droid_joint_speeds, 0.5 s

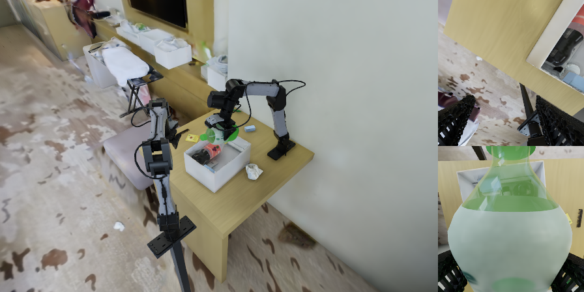R joints 65 108 120 -86 -2 -20, 156 -36 244, 8 27 -96, 99 -9 5, 90. L joints -36 105 112 -88 0 23, 293 190 219, 12 -8 -99, -86 -51 -6, 93. Camera -546 628 1040, 54 -51 -67, -68 -73 0

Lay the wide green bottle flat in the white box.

[0.03, 0.01, -0.03, 0.03, -0.12, -0.08, 0.19, 0.00, 0.00, 0.01, 0.00, 0.00, 0.00, 0.00]
